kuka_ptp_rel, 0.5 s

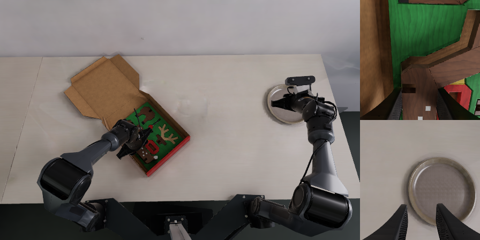R joints -28 85 -64 7 36 -26, 382 -425 211, 60 -13 -79, -2 -99 15, 30. L joints -31 104 -52 -4 43 -68, 254 155 40, 1 -2 -100, 66 -75 2, 35. Camera 7 -11 956, 37 -1 -93, -2 -100 0

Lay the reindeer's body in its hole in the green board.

R: PTP_REL {A1 -6.93, A2 6.42, A3 -3.06, A4 5.88, A5 3.68, A6 9.07}
R: GRIP(30.1)
L: PTP_REL {A1 0.06, A2 -0.10, A3 0.12, A4 0.01, A5 0.00, A6 0.05}
L: GRIP(0.0)
